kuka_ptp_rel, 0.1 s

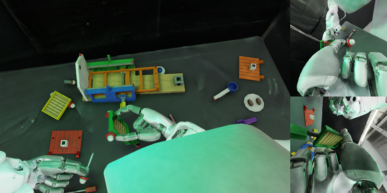R joints 47 -40 7 109 -56 -30 -9, 353 102 168, -6 98 -19, -91 2 41, 69, tips -55 -57 201, -57 -145 201, -25 -78 97, -5 -81 92, 14 -86 82. L joints 133 -69 -86 109 5 30 -15, 249 212 156, -34 -94 -6, 5 5 -100, 10, tips -42 84 192, -43 103 192, -27 76 99, -5 78 94, 13 84 84. Camera 159 60 799, 41 -7 -91, -17 -98 0

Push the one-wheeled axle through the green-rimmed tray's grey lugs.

R: GRIP(54.8)
L: PTP_REL {A1 -3.85, A2 -0.30, A3 3.01, A4 0.74, A5 5.33, A6 -1.03, A7 -1.26}
L: GRIP(0.0)
